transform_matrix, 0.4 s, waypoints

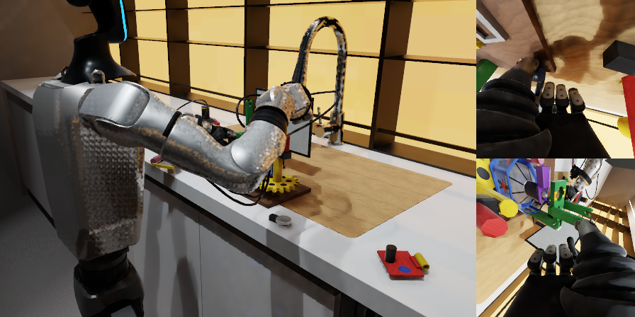R 388 -54 195, -2 94 -35, -100 -2 1, 26, tips -6 -75 142, -5 -116 143, 3 -82 91, 19 -84 92, 32 -91 85. L 431 128 17, 7 -53 -85, 99 -8 13, 20, tips -2 85 137, -1 120 139, 6 89 85, 19 95 84, 32 100 78. Camera -221 -670 378, 60 73 -33, 77 -64 0
right matrix: 0.000 -1.000 -0.018 0.388 -0.352 -0.017 0.936 -0.054 -0.936 0.007 -0.352 0.195; gripper: 0.026; thumb: -0.006 -0.075 0.142; index: -0.005 -0.116 0.143; middle: 0.003 -0.082 0.091; ring: 0.019 -0.084 0.092; little: 0.032 -0.091 0.085
left matrix: 0.136 0.988 0.069 0.431 0.846 -0.080 -0.527 0.128 -0.516 0.130 -0.847 0.017; gripper: 0.020; thumb: -0.002 0.085 0.137; index: -0.001 0.120 0.139; middle: 0.006 0.089 0.085; ring: 0.019 0.095 0.084; little: 0.032 0.100 0.078

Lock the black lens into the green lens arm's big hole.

right matrix: 0.001 -1.000 -0.018 0.387 -0.346 -0.017 0.938 -0.054 -0.938 0.005 -0.346 0.195; gripper: 0.030; thumb: -0.006 -0.076 0.142; index: -0.004 -0.115 0.143
left matrix: 0.141 0.987 0.078 0.435 0.843 -0.079 -0.533 0.127 -0.520 0.141 -0.843 0.022; gripper: 0.000
